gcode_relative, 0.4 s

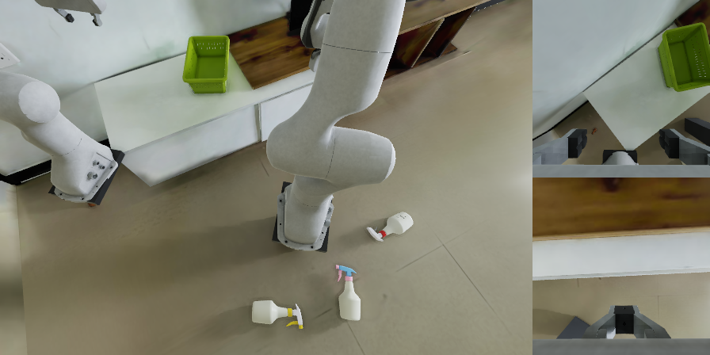R 571 -403 490, -4 -3 -100, 57 -82 0, 0. L 330 378 751, 1 0 -100, 1 -100 0, 78. Camera -269 -311 1217, 40 9 -91, 20 -98 0

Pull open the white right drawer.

T1 G91 G1 X10.9 Y1.7 Z-34.3 A0.2 B0.2 C0.5 S0.0
